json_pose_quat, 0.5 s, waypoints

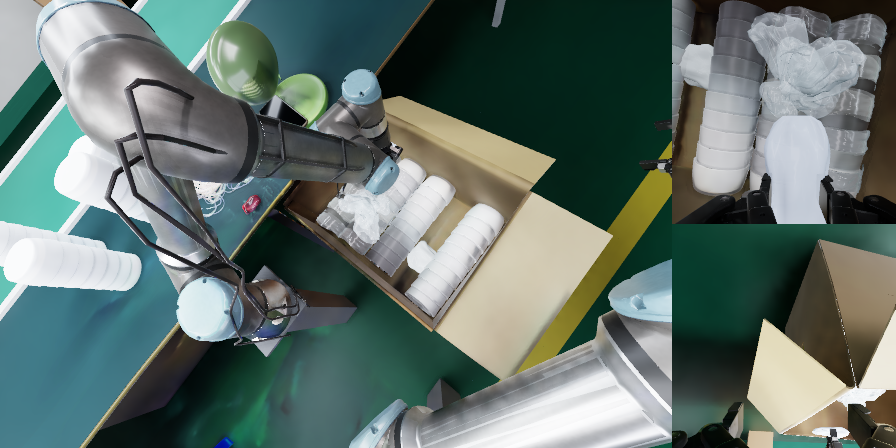R 788 -191 -3, -15 73 -67, -98 -20 1, 87. L 526 307 -104, -2 0 -100, -13 99 0, 42. Camera 263 -49 698, 3 40 -92, 60 -74 -31
{"right": {"position": [0.788, -0.191, -0.003], "rotation": [0.256, -0.706, 0.581, 0.315], "gripper": 0.087}, "left": {"position": [0.526, 0.307, -0.104], "rotation": [0.012, 0.065, -0.998, 0.002], "gripper": 0.042}}

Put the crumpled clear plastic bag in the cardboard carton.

{"right": {"position": [0.788, -0.190, -0.004], "rotation": [0.256, -0.706, 0.579, 0.316]}, "left": {"position": [0.547, 0.241, -0.231], "rotation": [0.002, 0.002, -1.000, -0.002], "gripper": 0.001}}
